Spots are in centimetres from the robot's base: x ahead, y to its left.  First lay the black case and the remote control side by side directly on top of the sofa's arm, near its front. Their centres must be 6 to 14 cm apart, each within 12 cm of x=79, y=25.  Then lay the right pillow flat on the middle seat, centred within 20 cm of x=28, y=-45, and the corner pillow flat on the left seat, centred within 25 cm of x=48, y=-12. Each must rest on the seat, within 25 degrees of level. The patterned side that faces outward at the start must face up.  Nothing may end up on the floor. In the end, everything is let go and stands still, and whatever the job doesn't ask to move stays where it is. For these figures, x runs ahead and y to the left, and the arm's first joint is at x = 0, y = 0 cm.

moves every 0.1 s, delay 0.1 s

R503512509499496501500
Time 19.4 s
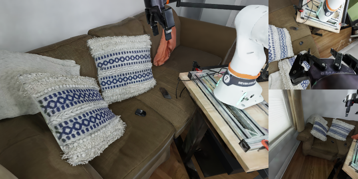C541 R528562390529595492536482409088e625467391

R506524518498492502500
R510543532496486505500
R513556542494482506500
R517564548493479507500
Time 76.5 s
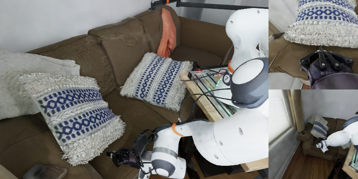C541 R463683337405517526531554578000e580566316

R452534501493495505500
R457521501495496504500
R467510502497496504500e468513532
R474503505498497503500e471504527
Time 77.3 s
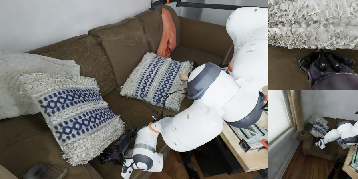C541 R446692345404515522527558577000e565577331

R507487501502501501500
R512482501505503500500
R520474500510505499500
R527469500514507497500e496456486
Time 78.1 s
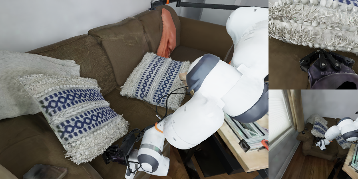C541 R456686346407514534536540584000e563567328

R550474519512512499500
R551478521510511500500
R552480524509511500500
R551481525509511501500e502477494
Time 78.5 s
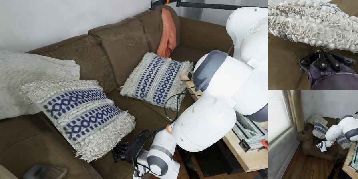C541 R470685350412513545547531583000e566563324

R550480525508512501500e501479496
R548479524508512501500
R546477525507512501500
R544473525507512502500
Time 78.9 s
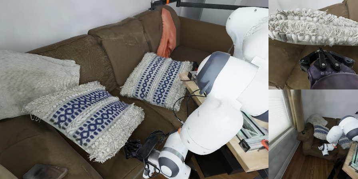C541 R485686357417511555556524579000e568561323

R541467526505512503500
R539463527503511503500
R538459528501511503500
R539456529499511504500
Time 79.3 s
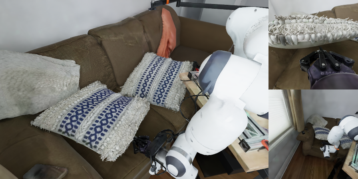C541 R496683365424510564565521573000e568558322

R539453530498511505500
R540452532497511506500
R541455532496512506500
R541459531496513506500
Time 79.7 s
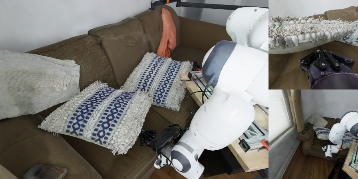C541 R507677372431510572572524565000e568551321

R533475516496513506500
R524490501496512506500
R515503488497510506500
R509510480498509506500
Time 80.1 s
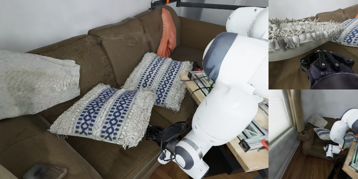C541 R516676375440513579579529555000e567548321

R504516477499509506500
R502521477499509505500
R503525476500509504500
R503527476500508504500
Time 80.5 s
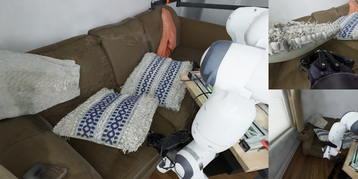C541 R518682368447515583582533546000e567553322

R502518483501506503500
R500509490502504503500
R500501496502503502500
R500497498502502502500
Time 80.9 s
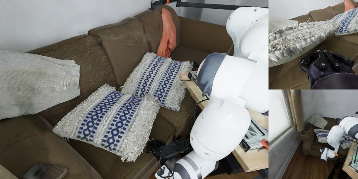C541 R518688364450514585583535543000e567560322

R500495498
R500494498
R501496498
R500498499
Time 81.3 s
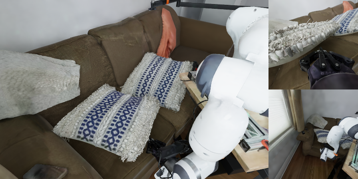C541 R518687364451513586583536542000e567560323

hold
hold
hold
hold
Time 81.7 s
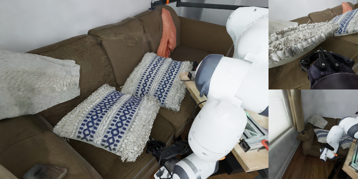C541 R518687364452512587584536542000e567560323

R508499488
R516499477
R517481469497497495515
R514462467495495491515
R504437472492492487533
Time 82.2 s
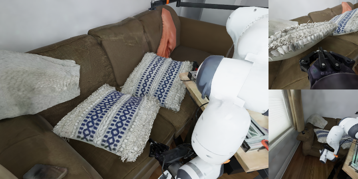C541 R522686357451515586584533542012e567555322

R495417479489491483523
R491407485486490480540
R493403493484490477533
R496403497483490477540
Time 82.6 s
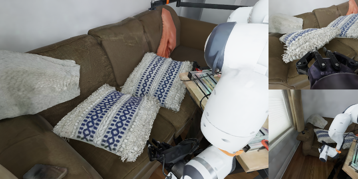C541 R517665347448530580585524547041e567530326

R500405499483489477534
R504415500485489479537
R507426500487489482528
R511451502491492488518
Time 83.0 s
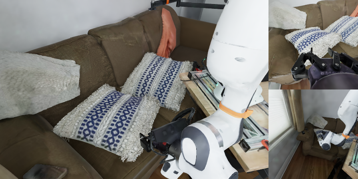C541 R512641344450550571585514550080e569501340

R514473504494494492509
R516491504496496495500
R516501503497497496500
R513503502497498497500
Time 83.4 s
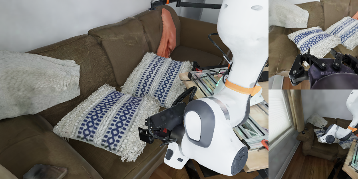C541 R513633345450554567584512553088e574490348

R510502501497498497500
R507499501497499498500
R503496501
R501496501
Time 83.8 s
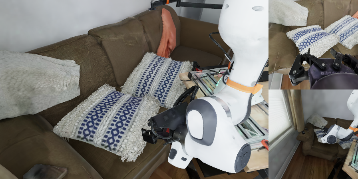C541 R516635345451557565584511554088e575489348

R499497502
R499499501
R498501501
R498502501
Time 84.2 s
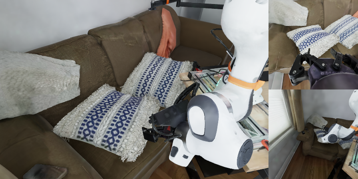C541 R516633345450558565584511554088e576488349

R498502500
R499502500
R499502499
R499502499
R499502499
R499502499
R499502499
R499502499
R499502499
R499502499
R499501498
R499501498
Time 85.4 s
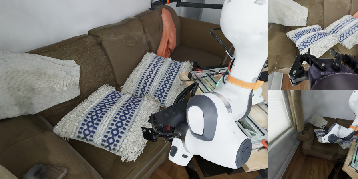C541 R516634346451558565584511554088e576488349

R499500498
hold
hold
hold
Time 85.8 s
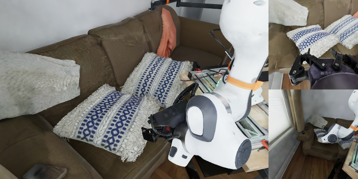C541 R516634345451558565584511554088e575488349

hold
hold
hold
hold
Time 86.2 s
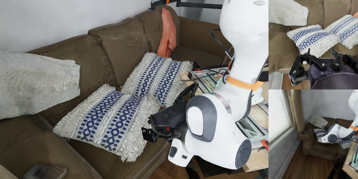C541 R516634345451558565583511554088e575488349

done
